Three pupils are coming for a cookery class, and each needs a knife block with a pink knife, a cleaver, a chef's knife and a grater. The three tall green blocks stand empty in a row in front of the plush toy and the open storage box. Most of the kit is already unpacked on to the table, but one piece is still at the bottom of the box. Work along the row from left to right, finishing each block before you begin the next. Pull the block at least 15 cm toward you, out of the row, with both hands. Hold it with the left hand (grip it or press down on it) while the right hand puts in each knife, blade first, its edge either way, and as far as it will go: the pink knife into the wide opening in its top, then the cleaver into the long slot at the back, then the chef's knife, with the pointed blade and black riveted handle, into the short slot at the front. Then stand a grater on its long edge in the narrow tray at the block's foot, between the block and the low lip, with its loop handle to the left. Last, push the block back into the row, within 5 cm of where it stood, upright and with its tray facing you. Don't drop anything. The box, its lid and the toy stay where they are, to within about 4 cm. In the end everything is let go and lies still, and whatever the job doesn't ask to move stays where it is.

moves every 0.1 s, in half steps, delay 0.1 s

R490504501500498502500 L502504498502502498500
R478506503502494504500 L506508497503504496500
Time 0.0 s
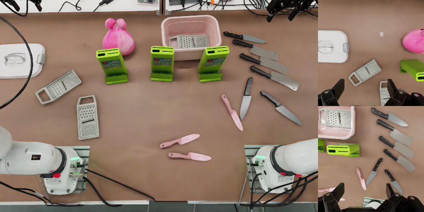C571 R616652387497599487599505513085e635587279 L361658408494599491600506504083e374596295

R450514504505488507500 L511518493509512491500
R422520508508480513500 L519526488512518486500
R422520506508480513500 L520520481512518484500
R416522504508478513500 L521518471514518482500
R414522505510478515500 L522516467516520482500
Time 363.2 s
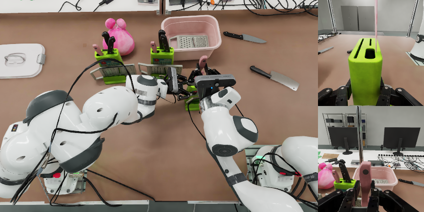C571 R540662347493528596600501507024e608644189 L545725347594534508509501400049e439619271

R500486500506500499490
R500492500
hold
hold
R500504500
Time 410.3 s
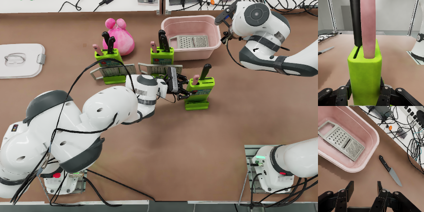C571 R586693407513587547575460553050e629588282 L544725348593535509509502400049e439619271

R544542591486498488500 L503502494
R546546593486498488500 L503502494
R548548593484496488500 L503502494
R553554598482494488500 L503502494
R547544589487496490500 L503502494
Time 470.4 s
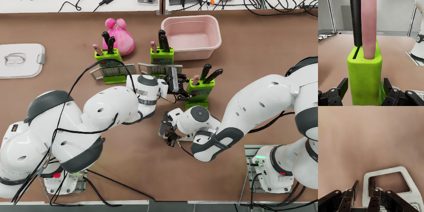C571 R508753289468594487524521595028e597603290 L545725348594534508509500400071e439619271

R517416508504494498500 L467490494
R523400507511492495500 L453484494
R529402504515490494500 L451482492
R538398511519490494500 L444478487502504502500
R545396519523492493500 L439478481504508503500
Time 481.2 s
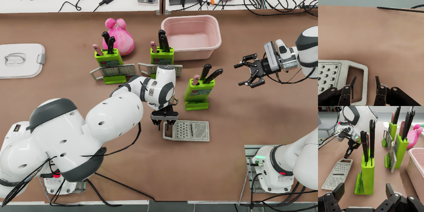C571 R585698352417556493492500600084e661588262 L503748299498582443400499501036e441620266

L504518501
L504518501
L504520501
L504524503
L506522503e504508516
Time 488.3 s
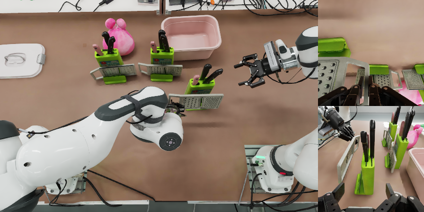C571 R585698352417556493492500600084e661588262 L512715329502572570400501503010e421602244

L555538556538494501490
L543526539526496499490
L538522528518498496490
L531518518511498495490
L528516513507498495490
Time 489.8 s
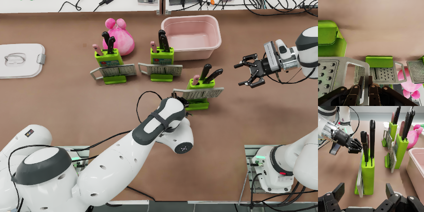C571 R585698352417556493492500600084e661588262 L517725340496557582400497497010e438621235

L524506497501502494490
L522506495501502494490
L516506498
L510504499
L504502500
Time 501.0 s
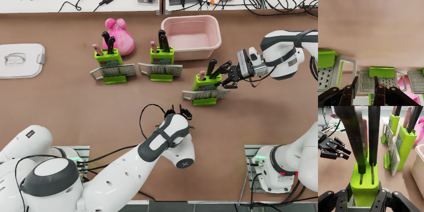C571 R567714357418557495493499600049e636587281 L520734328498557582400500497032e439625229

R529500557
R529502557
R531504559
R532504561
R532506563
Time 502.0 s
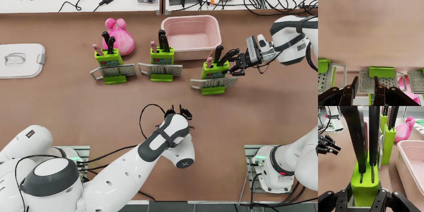C571 R577714374418557496495499600049e627591290 L520734328498557582400500497032e439625229

R522506564
R518506564
R514506565496496502490
R510506563496496502490
R505506560497496504490
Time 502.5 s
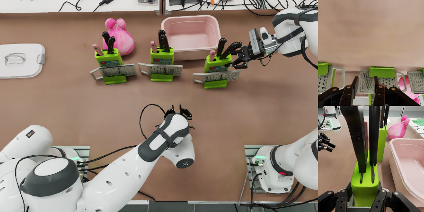C571 R581713384418558496494498600049e622595296 L520734328498557582400500497032e439625229

R502508546495498505490
R499508542495498505490
R497508539495498505490
R496506535497498504490
R496506533497500504490
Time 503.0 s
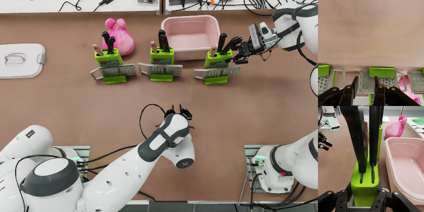C571 R582714390419558495493499600049e620598300 L520734328498557582400500497032e439625229

R496506533497500506490
R496506529497500506490
R495508527497500506490
R495514523495500507490
R495520521497500506490
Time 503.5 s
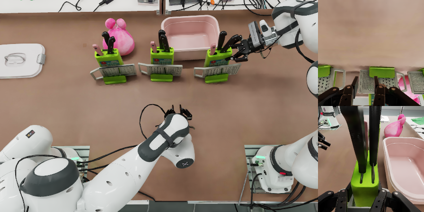C571 R583713391419558495493499600049e619599302 L520734328498557582400500497032e439625229

R494522519497500506490
R494522517497500506490
R494522517497500506490
R494522517497500506490
R492522515
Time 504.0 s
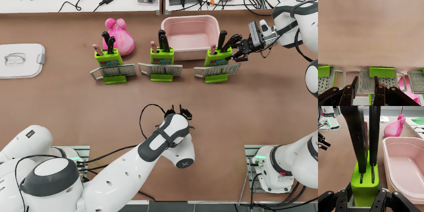C571 R583714392419558495493499600049e618599303 L520734328498557582400500497032e439625229

R492520515
R492520515
R494520513
R499518506
R502516502
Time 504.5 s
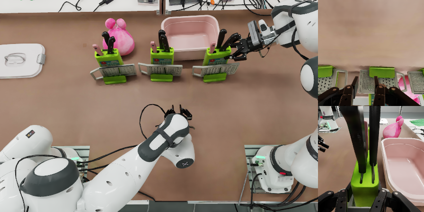C571 R581715394417555494493500600049e617601305 L520734328498557582400500497032e439625229

R504514498
R503512496
R501512494
R501512494
R501512494
R501512494
R501512494
R505516495
R509520495
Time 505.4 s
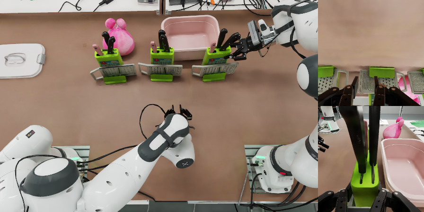C571 R582715395416554494493500600049e617603307 L520734328498557582400500497032e439625229

R509518495500500496527
R509516495500500496527
R505514493500500496527
R503510494500500498521
R503500496502500500508
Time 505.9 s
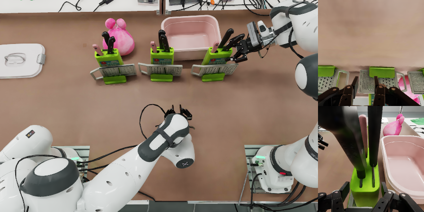C571 R582719394418556493493501600076e616603308 L520734328498557582400500497032e439625229

R506490497
R506486499
R506486497
R504486498
R504486498
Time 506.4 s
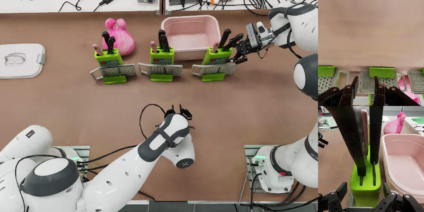C571 R583719394418557494493500600076e616603308 L520734328498557582400500497032e439625229

R501486496
R499490494
R499494494
R500498496
R508496499498500500505
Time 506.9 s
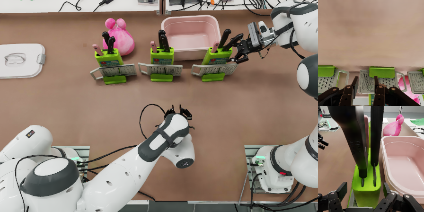C571 R583717394417555495493500600076e617602307 L520734328498557582400500497032e439625229

R516492500500498498505
R537478503500498498505
R557464503
R573448503
R581436502
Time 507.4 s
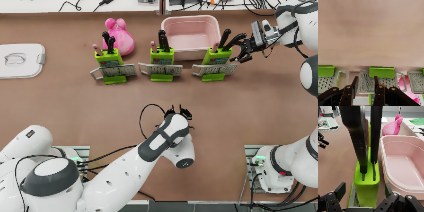C571 R589714395418557496494498600081e620601305 L520734328498557582400500497032e439625229

R579420502
R573408505
R565402506494498499500
R557398507492498499500
R543416505492498499500
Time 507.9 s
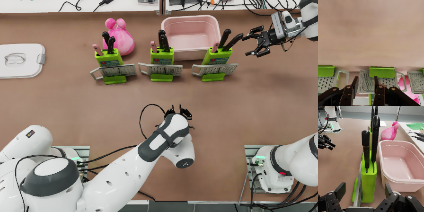C571 R604698395417555497494497600081e628596301 L520734328498557582400500497032e439625229

R533438504492498497500
R518466502491498495500
R508488501491496495500
R502498500491496495500
R502502500491496495500
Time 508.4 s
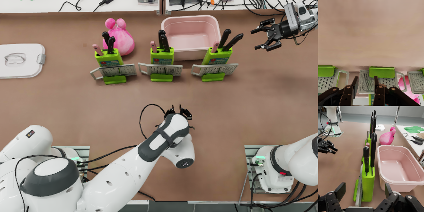C571 R607690395416554497494496600081e632594298 L520734328498557582400500497032e439625229

R502502502491496495500
R502502502491496495500
R502502504493498495500
R503504508496498497500
R503508506
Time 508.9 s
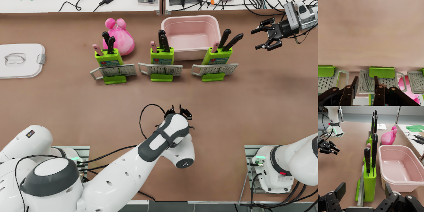C571 R607689395417555495493499600081e632594298 L520734328498557582400500497032e439625229

R503510506
R502510504
R500506502
hold
hold
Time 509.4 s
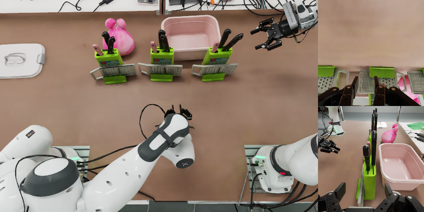C571 R608691396418556493492501600081e631595300 L520734328498557582400500497032e439625229

R498494500
R500494500
R498496500
R498496498
R498496498
R498496498
R498496498
R498496498
R498496498
R498496498
R498496498
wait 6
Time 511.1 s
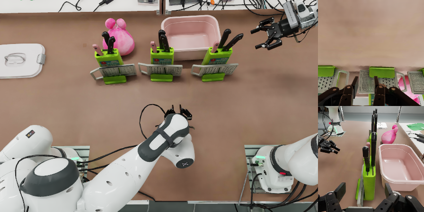C571 R608690396417556494492500600080e631595299 L520734328498557582400500497032e439625229

hold
hold
hold
hold
hold
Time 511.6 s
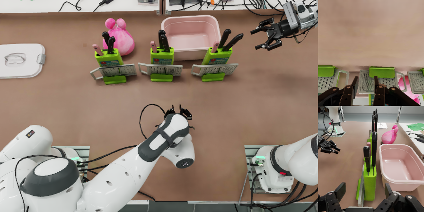C571 R608690395417556494492500600080e631595299 L520734328498557582400500497032e439625229

done
